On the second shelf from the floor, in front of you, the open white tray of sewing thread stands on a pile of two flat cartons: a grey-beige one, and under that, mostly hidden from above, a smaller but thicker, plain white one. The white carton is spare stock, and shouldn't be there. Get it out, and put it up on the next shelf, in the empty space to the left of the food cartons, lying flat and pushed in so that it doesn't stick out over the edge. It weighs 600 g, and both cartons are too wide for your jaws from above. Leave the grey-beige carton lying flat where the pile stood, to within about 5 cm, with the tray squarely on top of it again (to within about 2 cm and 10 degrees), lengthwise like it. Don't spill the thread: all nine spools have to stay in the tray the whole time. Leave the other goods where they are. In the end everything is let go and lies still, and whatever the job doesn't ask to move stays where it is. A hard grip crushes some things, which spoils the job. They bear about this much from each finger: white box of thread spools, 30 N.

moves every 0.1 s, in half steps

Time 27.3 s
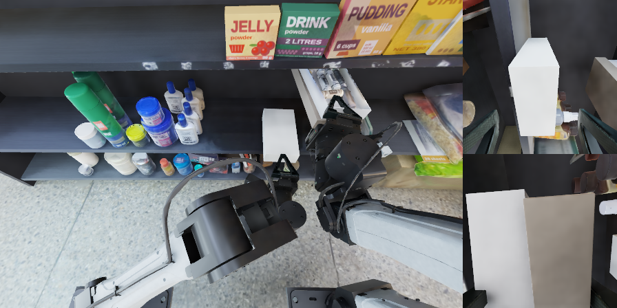C558 R556587336523497597492600505060 L536632326510500599500400500076

R500494500 L511504563499498502495
R500494500 L511508566
R500496500 L513510551
R500496500 L514508537497504503500
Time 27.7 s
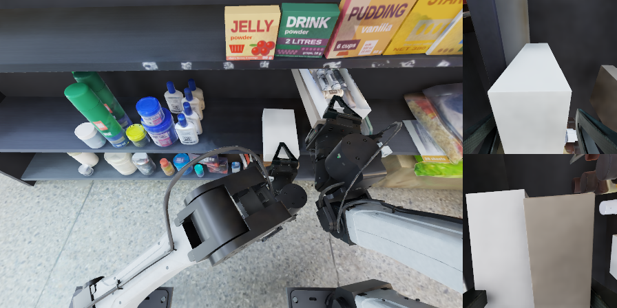C558 R556587336523497597492600505060 L536632336507500600500400500072

R500494500 L511508522497506503500
R498496499 L510506513
R500496500 L506504505
R500496500 L503502503
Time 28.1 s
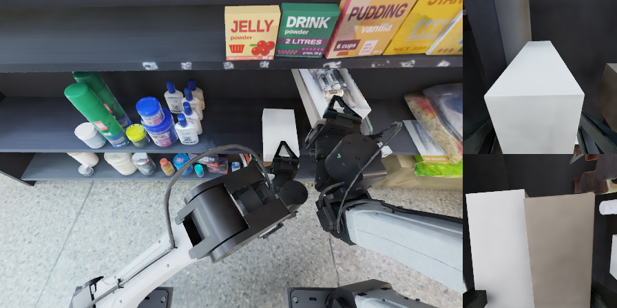C558 R556587336523497597492600505060 L537633337508501600501400501072

R500496500 L502500501
R500496500 L501500498
R500496500 L501500498501504498460
R500496500 L501500498501504498460
